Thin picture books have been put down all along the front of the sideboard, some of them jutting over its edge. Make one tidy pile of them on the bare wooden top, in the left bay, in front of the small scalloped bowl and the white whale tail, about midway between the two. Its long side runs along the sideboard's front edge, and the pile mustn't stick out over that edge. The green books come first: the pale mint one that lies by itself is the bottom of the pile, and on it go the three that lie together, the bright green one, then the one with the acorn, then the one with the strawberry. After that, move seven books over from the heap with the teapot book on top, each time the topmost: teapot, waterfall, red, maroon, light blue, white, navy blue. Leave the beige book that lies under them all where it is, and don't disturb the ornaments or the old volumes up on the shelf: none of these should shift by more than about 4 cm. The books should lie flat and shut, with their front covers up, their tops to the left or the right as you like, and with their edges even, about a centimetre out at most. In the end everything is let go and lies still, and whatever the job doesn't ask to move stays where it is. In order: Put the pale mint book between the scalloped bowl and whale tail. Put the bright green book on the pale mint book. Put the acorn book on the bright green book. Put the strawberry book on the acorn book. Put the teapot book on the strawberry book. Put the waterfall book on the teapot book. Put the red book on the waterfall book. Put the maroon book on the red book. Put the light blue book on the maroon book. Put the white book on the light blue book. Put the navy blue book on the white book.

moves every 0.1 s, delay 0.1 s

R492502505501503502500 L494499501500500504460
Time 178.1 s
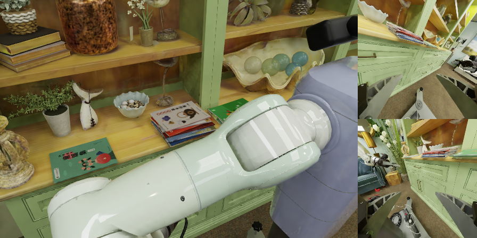C534 R597676429404527509514517598079e687580412 L506675399538527588588461474078e472582303

R483503509502505505500 L488498501499500508460
R467499521504511509500 L475495502499500516462
R456494532505516512500 L465493503499500522481
R452478540504516511500 L456490505499500527493
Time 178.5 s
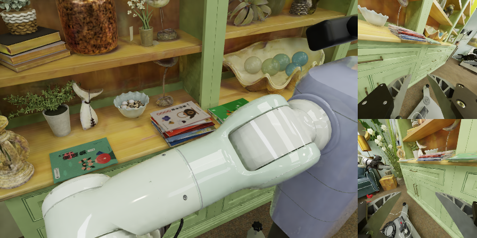C534 R588677435404519520523515596079e687587408 L500675399534534588593476474031e473578301

R455465546503516508500 L452489505499500530500
R463451550502512503500e501495503 L450487505499500531500
R470447548500509499500e503479513 L451488504498500531500
R479446553498506493500 L452488505498500531500
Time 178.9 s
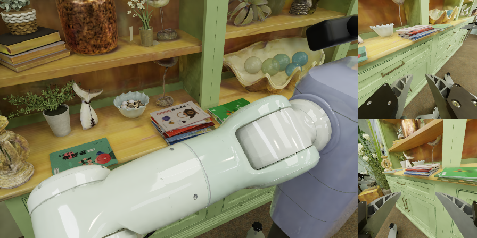C534 R572664453409512540541515590079e686592406 L481673400516548586595516473027e474569296

R482447552496502489500 L453488505499500530500
R487451557494499484500 L453488505499500530500
R489457561492497480500 L453489505498500530500
R490470552494495482500 L455488506499501530500
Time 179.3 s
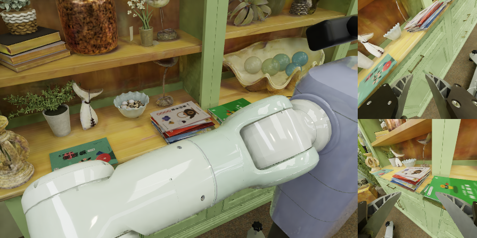C534 R567647475415535540548515587079e685574418 L461669402493554584579554472027e476565293

R495479543495497487500 L474492504500501517500
R501488545493499488500 L473494503499500517500
R497486539494498490500 L481496502499500513500
R493491543493497488500 L473493505499501517500
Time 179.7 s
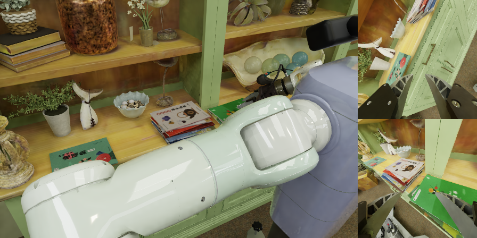C534 R566642492424558531546513588079e681585420 L448666402478551583560575470027e475565294

R494501546490495483500 L462493505498501525500
R494501542492497487500 L456491506499500528500
R494500531495498491500 L463493506499500525500
R497502514497499495500e484487517 L474496504499501518500
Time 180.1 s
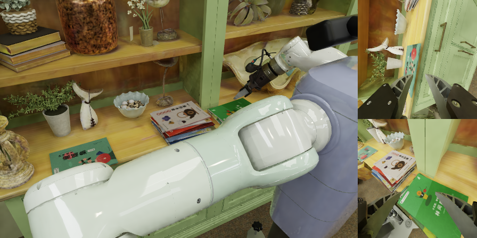C534 R565643507436574519543514589079e665594433 L432663404462542582531590468027e474568296

R499501505e497488507 L484499502499501511500
R502501501 L492501500499500505500
R503502501 L499502500
R501500501 L501502500
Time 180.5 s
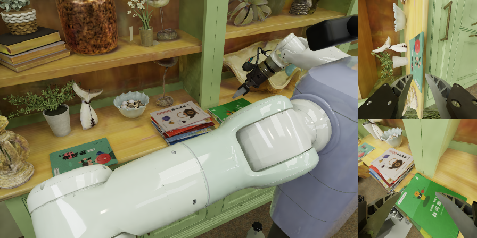C534 R564643509438577517543515589079e661591437 L426661405457537582518593467027e473571298

L501502500
L501502500
L501502500
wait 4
L499503502504500502491
L498506505508500504491
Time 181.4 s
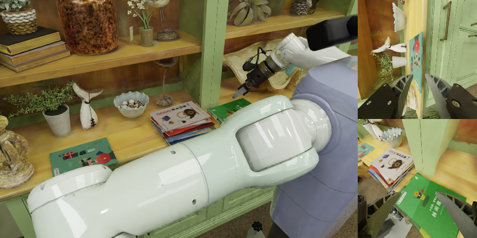C534 R564643509438577518543515589079e661591437 L426661405456536583517593468025e473572299

L497517509514501507495
L495522514519501509500
L494527521517501508500
L492523529515501507500
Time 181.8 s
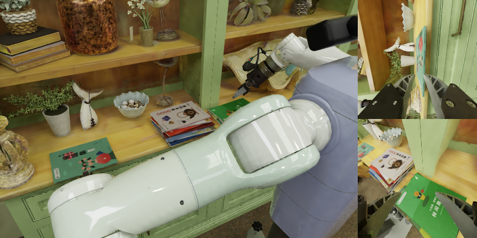C534 R564643509438577518543515589079e661591437 L423664408454515588506599487019e471584306

L492513528509501504500
L494506523503500501500
L495499513501500500494
L497496505501500500494
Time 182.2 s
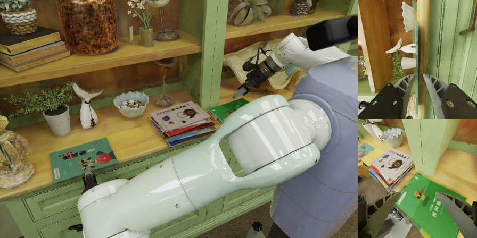C534 R564643509438577518543515589079e661591437 L420671418455501589500600499018e474600319

L499496501500500500484
L499494501500500500487
L499493501
L499491501
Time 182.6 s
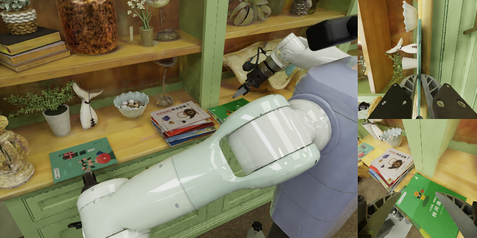C534 R564643509438577518543515589079e661591437 L419670418455501589500600499005e474599319

L499491500
L498494500
L499496501
L499496501
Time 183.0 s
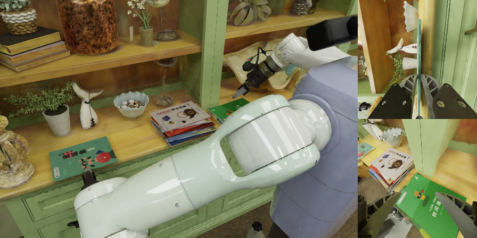C534 R564643509438577518543515589079e661591437 L420668418455501589500600499005e473598318

L499496501
L499497501
L499498501
L499498501
L499498501
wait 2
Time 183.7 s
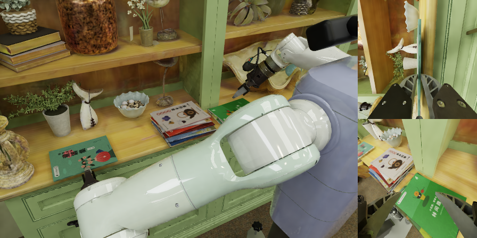C534 R564643509438577518543515589079e661591437 L419668419455501589500600499005e473598318

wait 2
L506499503
L512499505
L526498512
L536497517
L550498524
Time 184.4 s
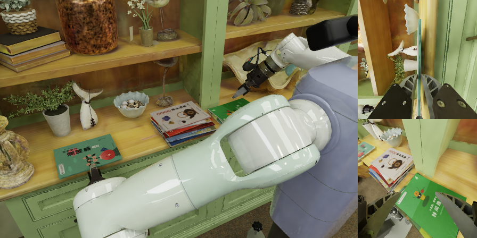C534 R564643509438577518543515589079e661591437 L426667422454500589499600499005e473598318

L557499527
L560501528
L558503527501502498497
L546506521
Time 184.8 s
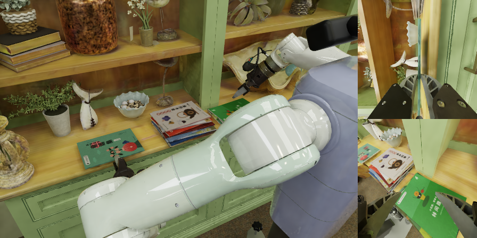C534 R564643509438577518543515589079e661591437 L443665430454500589498600500005e474599320

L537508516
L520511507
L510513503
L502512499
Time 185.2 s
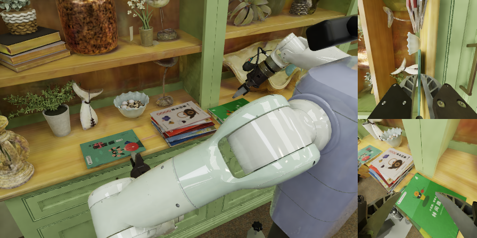C534 R564643509438577518543515589079e661591437 L456667437455499589499600501005e476604324

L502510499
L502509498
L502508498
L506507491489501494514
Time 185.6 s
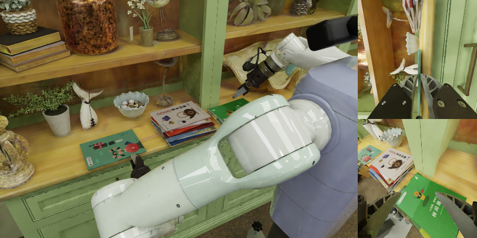C534 R564643509438577518543515589079e661591437 L456669437455498589499600501005e476604324

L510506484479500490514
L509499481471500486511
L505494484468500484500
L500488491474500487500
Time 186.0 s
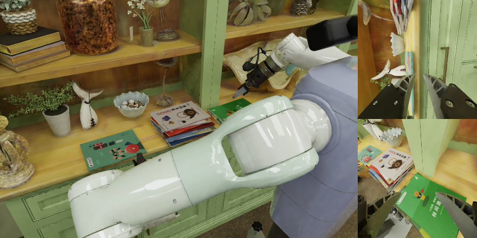C534 R564643509438577518543515589079e661591437 L461673432459536584515593468018e471592318

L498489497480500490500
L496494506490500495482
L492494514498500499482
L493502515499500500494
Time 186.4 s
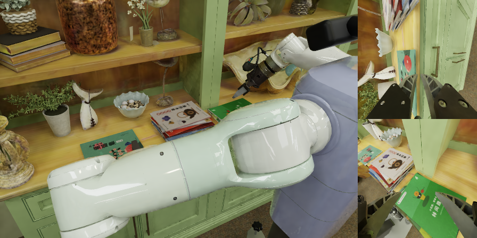C534 R564643509438577518543515589079e661591437 L459669432464558573525582448003e468582316

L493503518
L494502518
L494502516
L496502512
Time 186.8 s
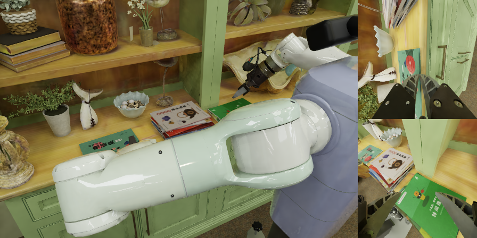C534 R564643509438577518543515589079e661591437 L456669438464558573525581448000e468583320

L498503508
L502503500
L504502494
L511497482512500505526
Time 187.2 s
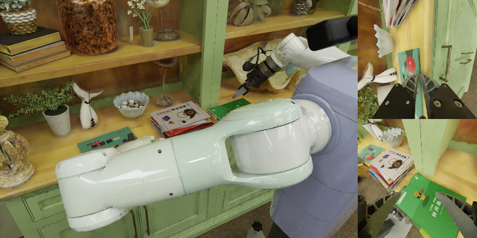C534 R564643509438577518543515589079e661591437 L455669442464558573525582448000e468584322

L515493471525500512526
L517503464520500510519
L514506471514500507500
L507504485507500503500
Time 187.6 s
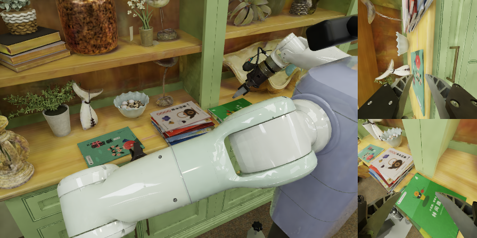C534 R564643509438577518543515589079e661591437 L458663434457528586512596475026e470588316

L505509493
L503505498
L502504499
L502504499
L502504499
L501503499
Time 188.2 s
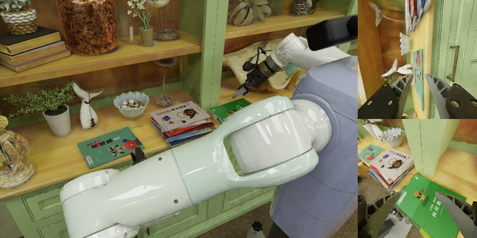C534 R564643509438577518543515589079e661591437 L460664432457524587510597479026e471590315

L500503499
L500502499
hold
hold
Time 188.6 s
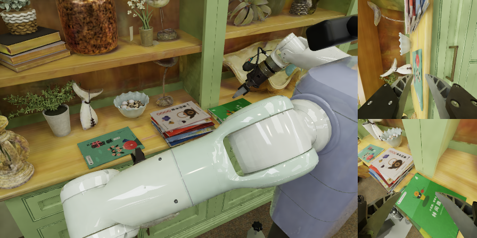C534 R564643509438577518543515589079e661591437 L460665431457524587511597478026e471590315

hold
L493498498498501499474
L486497496496501498474
L466490494493502498488
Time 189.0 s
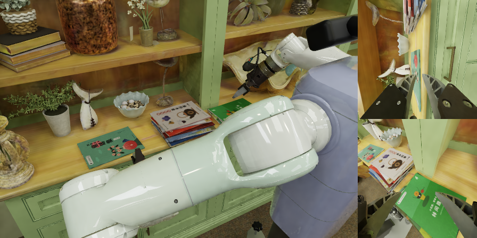C534 R564643509438577518543515589079e661591437 L459666431458528587513596475007e470588314

L455487494491503497500
L440482494489503498500
L436482496488503498500
L432482501488503498500
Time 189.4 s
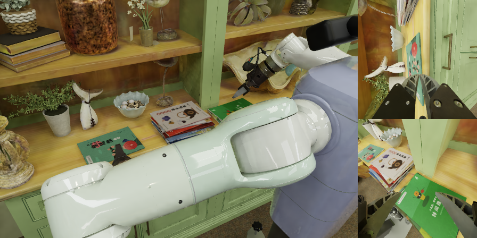C534 R564643509438577518543515589079e661591437 L444664429467544583518590460000e470579309

L434484505487504497500
L435488511487504498500
L438492517488504498500
L447504523489504497500
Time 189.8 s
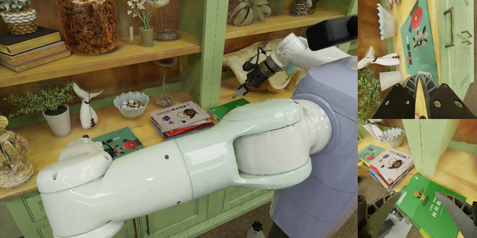C534 R564643509438577518543515589079e661591437 L420662430476562574519578441000e468577314

L454513526490504497500
L474519523494503499500
L488520518
L504515512
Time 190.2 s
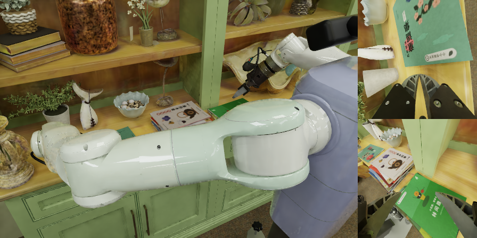C534 R564643509438577518543515589079e661591437 L405667437482571568519570431000e467582333

L509506510
L513501510
L516502511
L515502511
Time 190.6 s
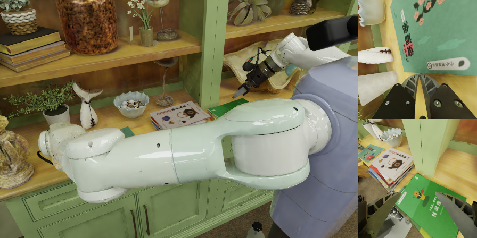C534 R564643509438577518543515589079e661591437 L407669441481571568519570431000e467584336

L516501511
L517501512
L517501512
L511501508
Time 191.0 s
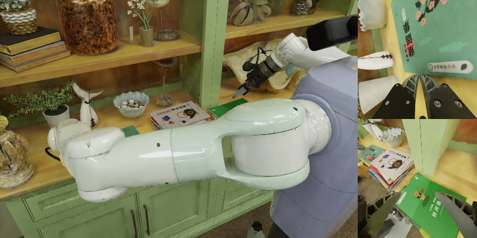C534 R564643509438577518543515589079e661591437 L411669445480571568519570431000e467583337

L507501504
L503501501
L503501500
L503501500
L503501500
